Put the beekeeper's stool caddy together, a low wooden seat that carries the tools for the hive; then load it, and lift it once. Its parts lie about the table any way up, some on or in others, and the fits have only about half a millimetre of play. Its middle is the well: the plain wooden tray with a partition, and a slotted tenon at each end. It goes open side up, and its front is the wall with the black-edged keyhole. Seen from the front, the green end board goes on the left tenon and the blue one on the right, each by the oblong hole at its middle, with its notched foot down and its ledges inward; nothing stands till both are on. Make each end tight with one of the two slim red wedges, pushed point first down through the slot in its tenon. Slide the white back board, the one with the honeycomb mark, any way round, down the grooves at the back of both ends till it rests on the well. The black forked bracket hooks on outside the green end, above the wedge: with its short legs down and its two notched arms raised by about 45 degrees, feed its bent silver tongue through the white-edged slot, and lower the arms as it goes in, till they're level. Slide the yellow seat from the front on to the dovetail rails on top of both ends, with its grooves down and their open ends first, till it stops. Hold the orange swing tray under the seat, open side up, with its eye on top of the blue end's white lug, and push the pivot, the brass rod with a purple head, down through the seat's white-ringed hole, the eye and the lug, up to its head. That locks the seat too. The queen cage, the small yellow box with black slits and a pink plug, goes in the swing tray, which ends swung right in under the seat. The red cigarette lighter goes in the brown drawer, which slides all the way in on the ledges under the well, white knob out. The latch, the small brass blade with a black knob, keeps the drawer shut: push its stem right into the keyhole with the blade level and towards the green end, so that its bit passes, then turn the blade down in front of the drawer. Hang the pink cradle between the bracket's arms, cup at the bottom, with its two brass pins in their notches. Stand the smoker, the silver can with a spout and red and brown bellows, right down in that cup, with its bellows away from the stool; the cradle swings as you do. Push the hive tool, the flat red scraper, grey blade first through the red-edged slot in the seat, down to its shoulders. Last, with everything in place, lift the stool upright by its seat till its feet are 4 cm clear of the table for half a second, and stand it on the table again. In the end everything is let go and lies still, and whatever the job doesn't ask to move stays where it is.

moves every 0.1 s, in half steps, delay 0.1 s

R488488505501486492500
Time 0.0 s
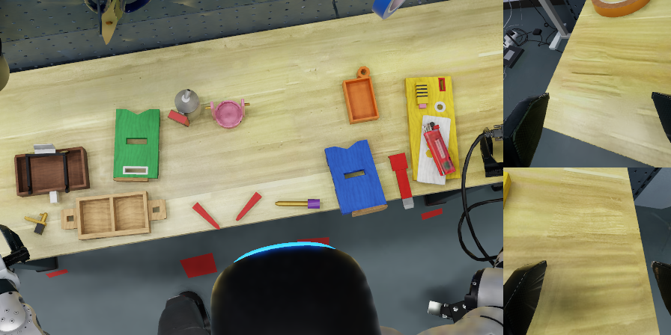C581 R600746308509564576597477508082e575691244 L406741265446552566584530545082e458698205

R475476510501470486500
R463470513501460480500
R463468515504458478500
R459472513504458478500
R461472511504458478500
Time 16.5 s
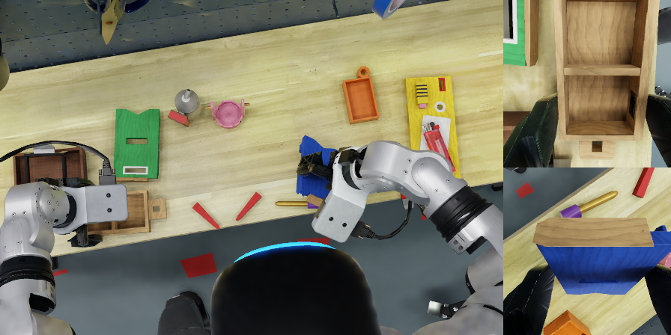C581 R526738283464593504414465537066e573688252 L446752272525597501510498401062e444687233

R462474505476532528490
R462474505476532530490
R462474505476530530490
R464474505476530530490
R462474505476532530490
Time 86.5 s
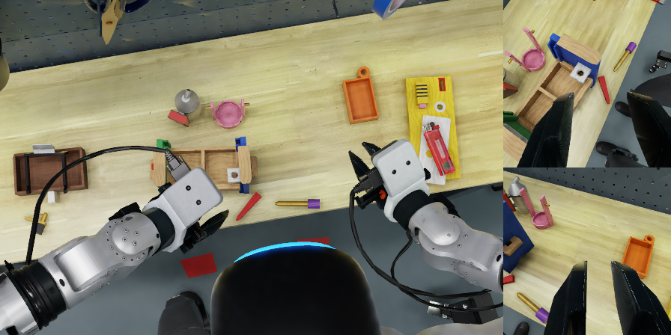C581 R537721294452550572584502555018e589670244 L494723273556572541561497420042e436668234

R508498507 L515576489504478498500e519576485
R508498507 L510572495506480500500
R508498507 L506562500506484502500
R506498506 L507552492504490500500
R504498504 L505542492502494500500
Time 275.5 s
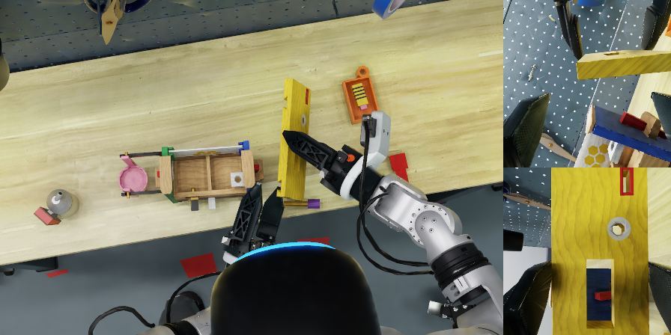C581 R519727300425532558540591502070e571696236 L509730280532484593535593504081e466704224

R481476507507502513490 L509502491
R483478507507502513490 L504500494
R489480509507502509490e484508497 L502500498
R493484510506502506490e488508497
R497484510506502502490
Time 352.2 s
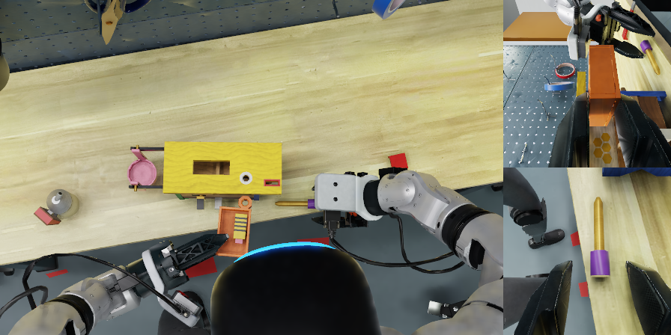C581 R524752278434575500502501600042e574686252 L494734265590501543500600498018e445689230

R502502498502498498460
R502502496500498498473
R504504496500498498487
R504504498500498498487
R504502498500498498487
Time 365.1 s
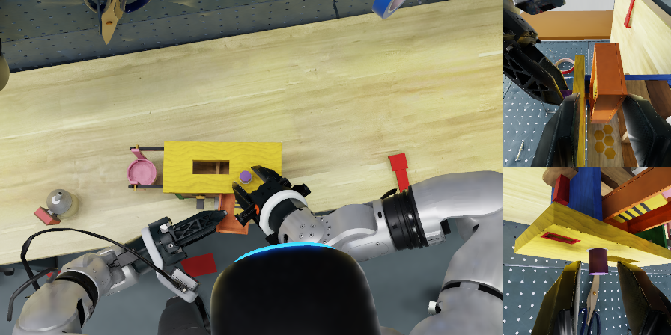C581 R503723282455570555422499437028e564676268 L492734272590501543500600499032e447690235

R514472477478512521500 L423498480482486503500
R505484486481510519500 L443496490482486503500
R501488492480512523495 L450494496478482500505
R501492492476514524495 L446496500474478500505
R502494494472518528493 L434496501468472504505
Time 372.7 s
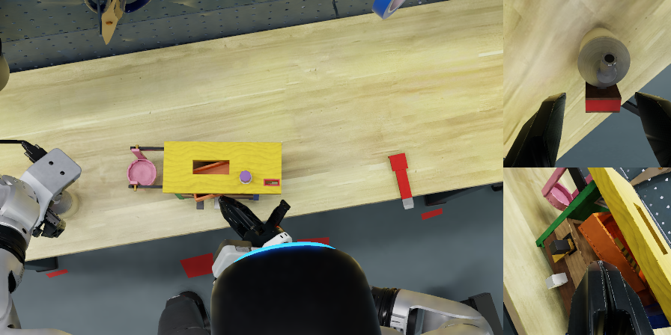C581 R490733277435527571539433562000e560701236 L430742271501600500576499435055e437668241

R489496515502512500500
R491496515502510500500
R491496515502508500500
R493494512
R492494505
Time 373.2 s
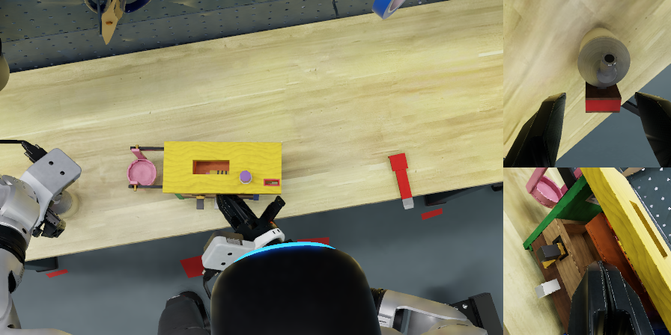C581 R489734280441528576544432559000e556702235 L430742271501600500576499435055e437668241

R492494499
R492492499
R492492499
R492492499
R492492499
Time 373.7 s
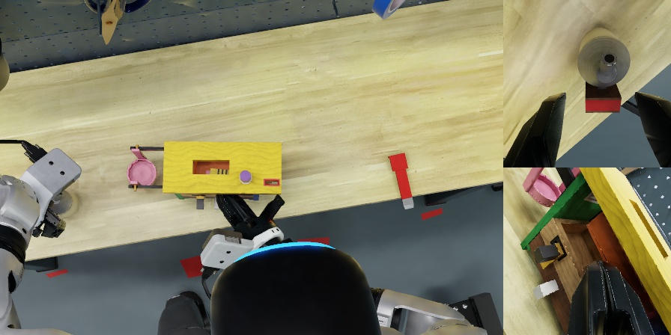C581 R489734280442528576544432558000e555702235 L430742271501600500576499435055e437668241

R494494500
R496494500
R496496500
hold
hold
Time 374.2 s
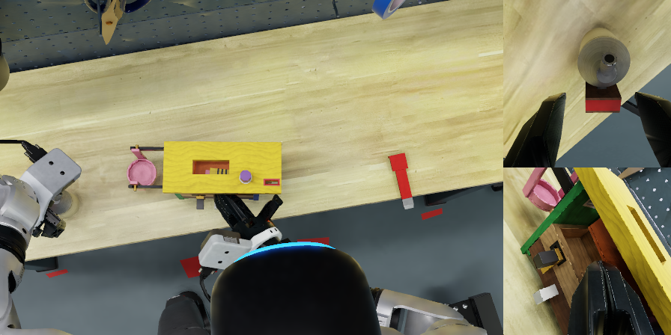C581 R488733280441527576544432558000e555702235 L430742271501600500576499435055e437668241

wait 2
L500506500
L500512500
L500516500
L498518496
L496518496
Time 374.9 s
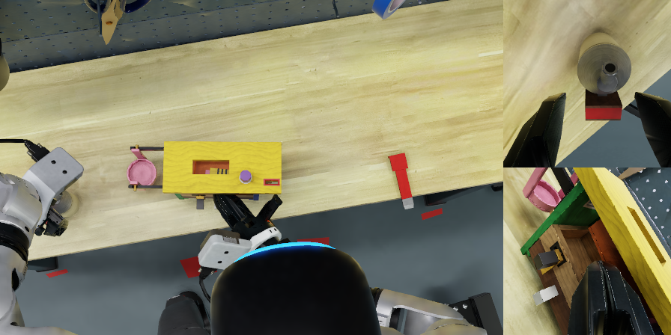C581 R488733280441527576544432558000e555702235 L431743272502600500576499435055e438669241

L496520496
L496516498
L496516496500500502495
L496516494500500502495
L496518494
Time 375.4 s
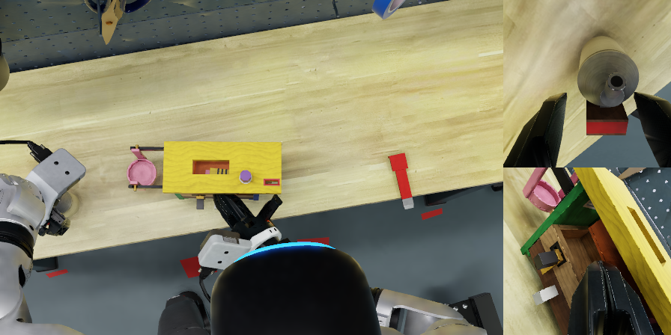C581 R488733280441527576544432558000e555702235 L431747272501600500576499435052e439671242

L496520496
L496516496
L496510494
L494504494
L496504494498500502460
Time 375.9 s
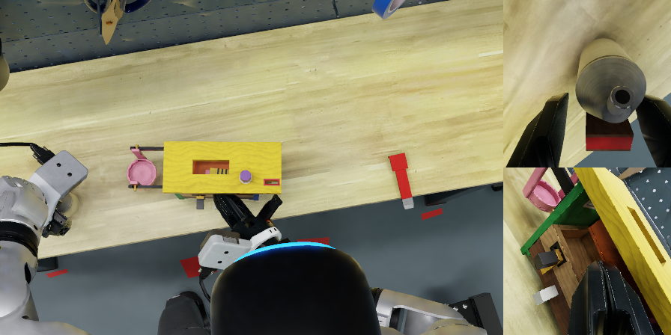C581 R488733280441527576544432558000e555702235 L431749272501600501576499435051e440673243

L496504494498500502460
L498504494498500502463
L496504494498500502473
L496504494498500502473
L498504494498500502473
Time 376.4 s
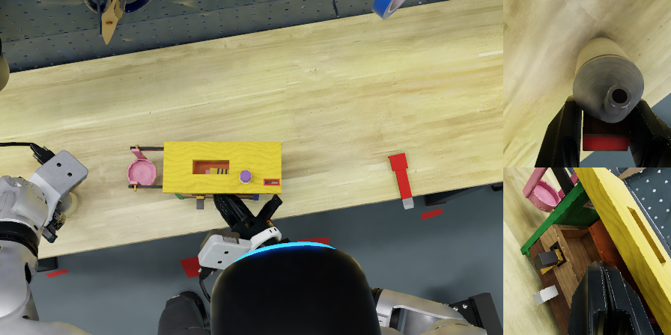C581 R488733280441527576544432558000e555702235 L431749272501600500576500435028e440674243

L498504494
L498502496
L498504496
L500504496
L500502496
L500502496
L500502496
L498502496
L500504496500500500514
L500504496500500500508
L500502496500500500506
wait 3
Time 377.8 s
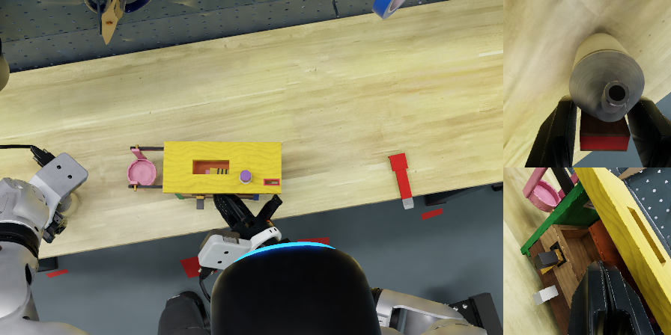C581 R488733280441527576544432558000e555702235 L431750272500600500576500435036e440674242

L492496499
L488494499502498502500
L488496499
L492498499
hold
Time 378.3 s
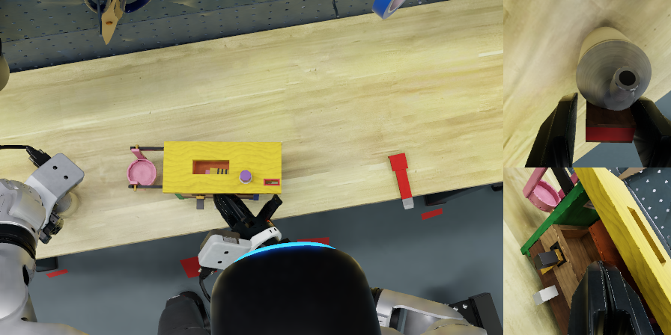C581 R488733280441527576544432558000e555702235 L429749271499600500576501435036e440673242

L498500500500500500464
L498500500500500500464
L498500500500500500474
L498500500500500500474
L500500500500500500474
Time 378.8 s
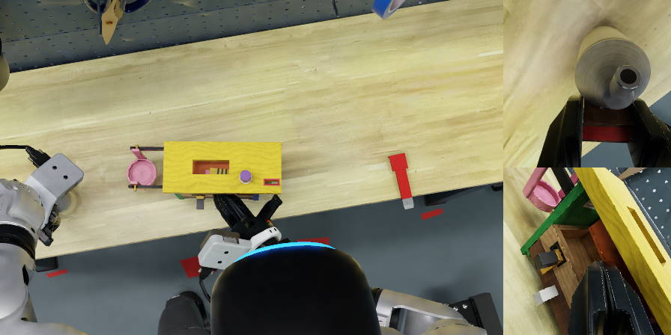C581 R488733280441527576544432558000e555702235 L429749271500600500576501435027e440673242

hold
hold
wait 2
R502496478500496500500 L500478502
R503492458500492500500 L500458502500504500490
R491496451500476500500 L511448515502518496490
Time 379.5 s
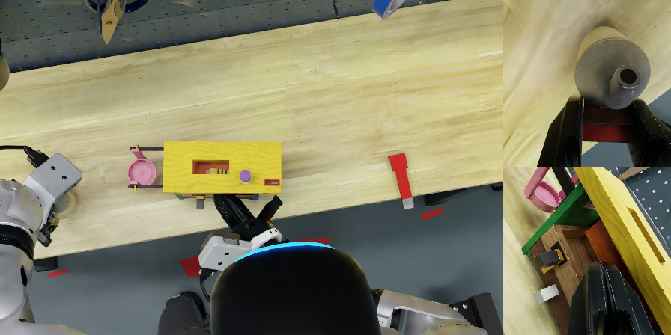C581 R488732279440527576544432559000e556702235 L428747271499600500576501435027e439672242

R477502458500464500500 L520452524503530492490
R478504474500470500500 L526464530503540490490
R487504483498484500500 L524470530505542490490
R499508492 L522476532505544490490
R502506496 L522476532505544490490
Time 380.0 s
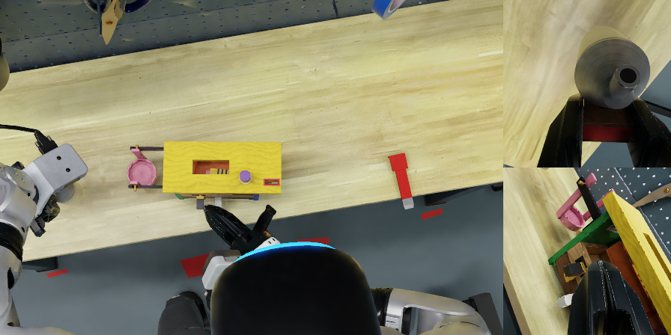C581 R485732273428526565534432564000e559701237 L432739275505600501560498420027e438667242

R504506496 L522480534505544490490
R504506496 L524484532505544490490
R502504496 L524490534505544490490
R502504496 L522492534505542490490
R502502498 L524496534505542490490
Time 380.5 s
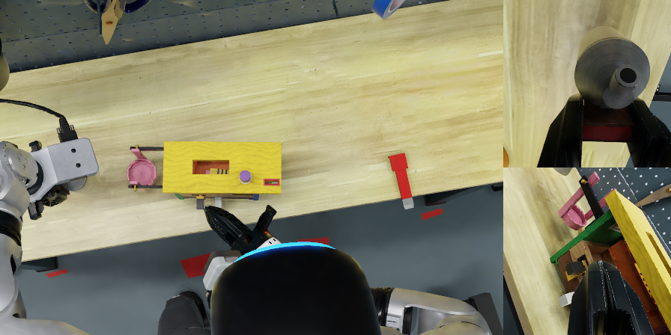C581 R486732273428526564533432565000e559701237 L436737281513599500531496405027e439668244

L520496530505538492490
L516496523504528494490
L515496517504518496490
L515496515504512496490
L519496513504510496490
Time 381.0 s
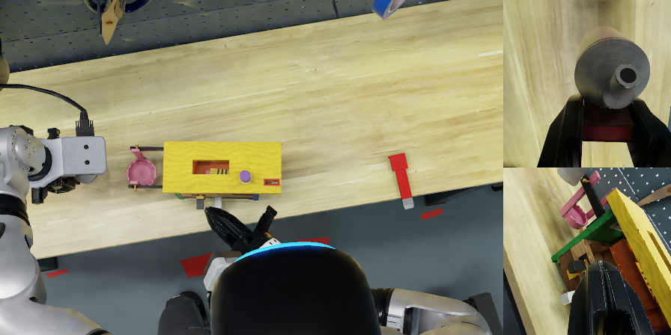C581 R486732273428526564533432565000e559701237 L439738285518598498510496401027e443671249

L519496513502508496490
L521496514502508498490
L521496514502508498490
L511496511504504498490
L507496511
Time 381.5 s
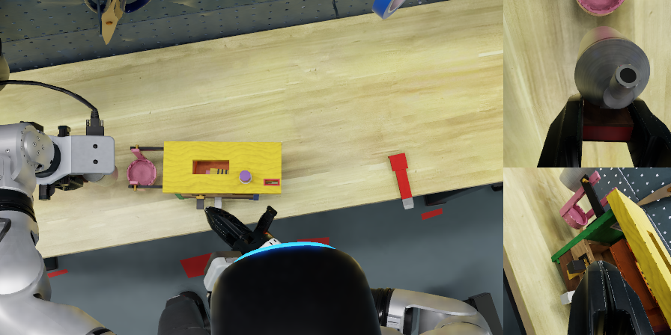C581 R486732273428526564533432565000e559701236 L442738286519598497505496400026e444671250

L507494511
L507494509
L505494508
L503494508
L504496506
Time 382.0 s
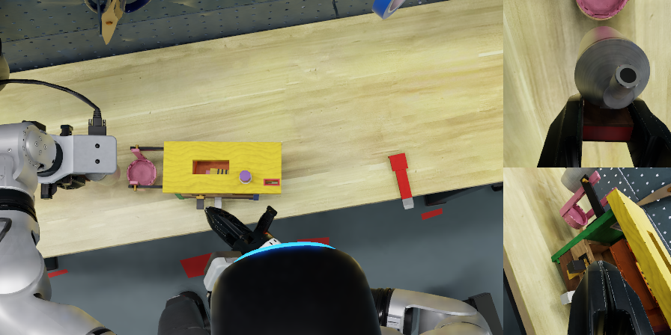C581 R486732273428526564533432565000e559701236 L442738286519598498504497400026e444671250

L504496504
L504498502
hold
hold
hold
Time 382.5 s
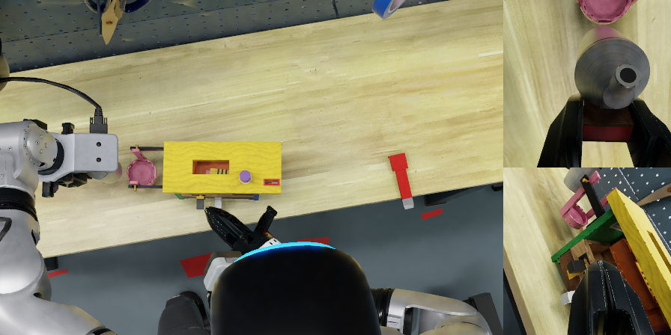C581 R486732273428526564533432565000e559701236 L443738287520598499504498400026e444671250

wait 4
L506500500
L512500501
L516500499
L516502499
L516502499
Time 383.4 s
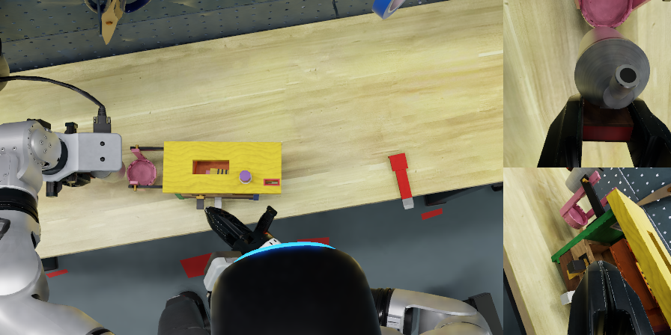C581 R486732273428526564533432565000e559701236 L445738287520598499505498400026e443671250

L518502499
L518502497
L516502497
L516502497
L516502499
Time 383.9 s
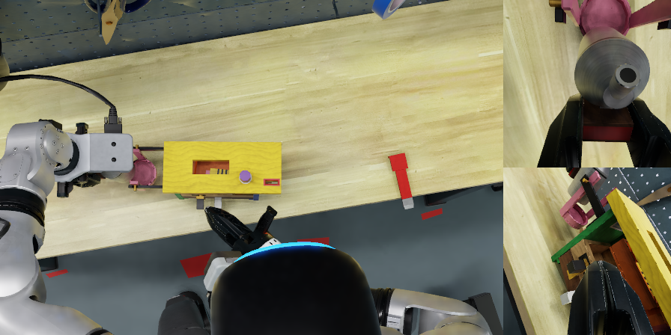C581 R486732273428526564533432565000e559701236 L448738287520598499505498400026e443670249

L518502499
L516502499
L518502499
L518502499
L520502497
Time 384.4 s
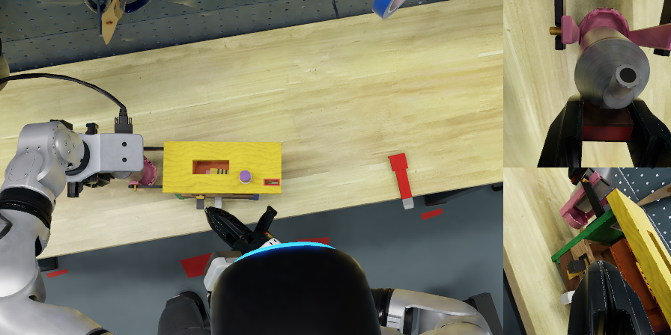C581 R486732273428526564533432565000e559701236 L451738287520598499505498400026e443670249

L520502497
L512502499
L506500500
hold
hold
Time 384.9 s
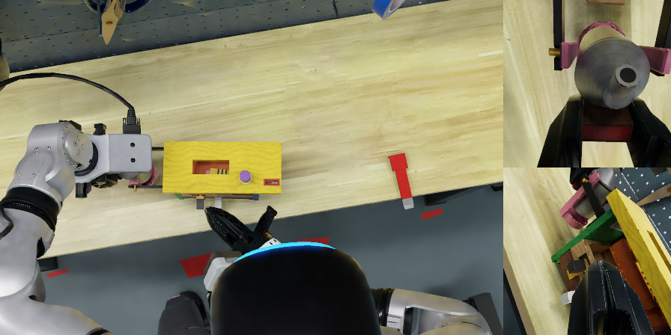C581 R486732273428526564533432565000e559701236 L454738287519598499505498400026e443670249

hold
hold
L504502500498504498490
L504502500
L502504500
L498508500
